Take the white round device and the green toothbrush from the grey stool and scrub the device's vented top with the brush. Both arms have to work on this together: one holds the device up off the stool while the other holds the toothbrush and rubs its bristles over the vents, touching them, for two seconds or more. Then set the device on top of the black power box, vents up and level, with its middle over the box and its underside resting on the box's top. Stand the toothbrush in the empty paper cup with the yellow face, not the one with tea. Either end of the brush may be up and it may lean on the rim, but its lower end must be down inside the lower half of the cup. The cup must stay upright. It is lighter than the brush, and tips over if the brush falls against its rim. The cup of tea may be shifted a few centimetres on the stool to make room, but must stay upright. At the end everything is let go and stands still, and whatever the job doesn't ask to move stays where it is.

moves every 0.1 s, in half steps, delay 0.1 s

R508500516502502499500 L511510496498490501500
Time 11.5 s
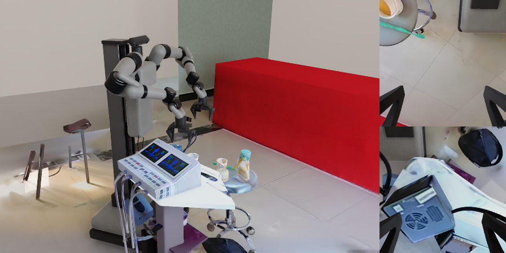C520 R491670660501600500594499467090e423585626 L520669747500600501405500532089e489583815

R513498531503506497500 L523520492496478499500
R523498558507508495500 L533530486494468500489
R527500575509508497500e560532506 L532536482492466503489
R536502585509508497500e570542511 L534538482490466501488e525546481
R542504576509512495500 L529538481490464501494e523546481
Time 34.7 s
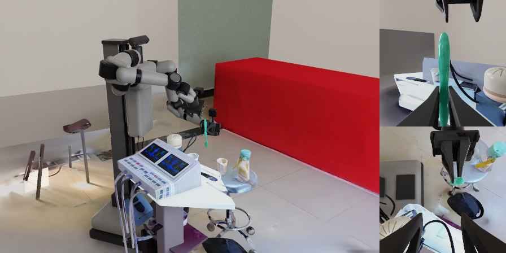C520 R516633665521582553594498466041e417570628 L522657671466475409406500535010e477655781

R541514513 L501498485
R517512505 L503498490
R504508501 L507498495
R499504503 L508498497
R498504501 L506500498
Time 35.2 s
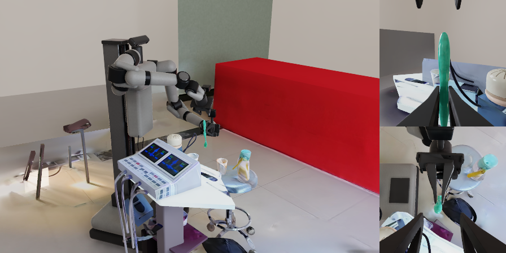C520 R521634666520582554595498467041e424574627 L521657669466475409406500535010e477656780

R498506501 L506500498
R498506501 L506500498
R498506501 L506498498
R498506501 L506498498
R498506501
R498504501 L504498499
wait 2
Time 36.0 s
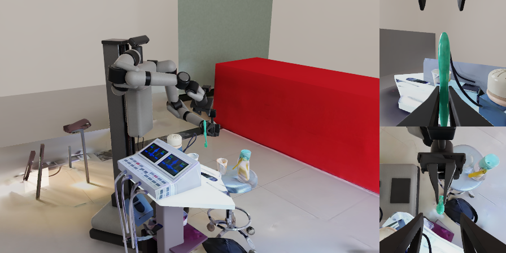C520 R521634666519582554594499467041e425575627 L522657669467475409406500534010e477655780

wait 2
R499516504
R499532509
R500542511
R498544513
R502540512
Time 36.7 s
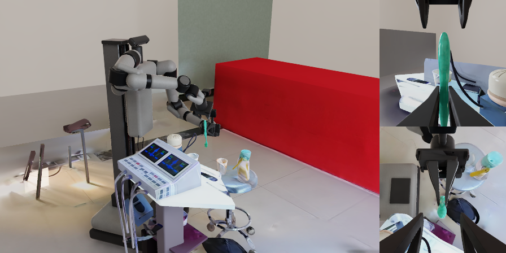C520 R521641667519582554594500467041e426577627 L522657669468475409406500534010e477655780

R504538511
R503530509
R503524508
R503510503499502498460
R501504502499502498460
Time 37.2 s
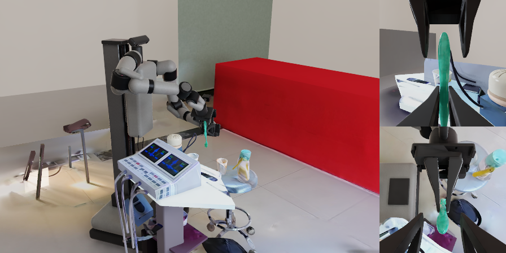C520 R522647669519582554594500466018e428580626 L522657669468475409406500533010e477655780

R499502503499500498476
R500502500500500500491
R500502500500500500491
R499502503500500500491
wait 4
L501500502501500502515
L501500502501500502515
L499502504502500499530
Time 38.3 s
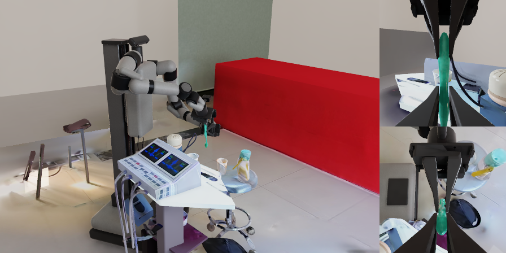C520 R522648669519582554594500466010e427580626 L522657669468476409406500533026e477655780

R502496499 L503502508500500500521
R500484477 L505504515500500500529
R498474454 L509506520500500500520
R493460422496506506491 L509508526500500500528
R488454400493514511491 L513508531500498500520
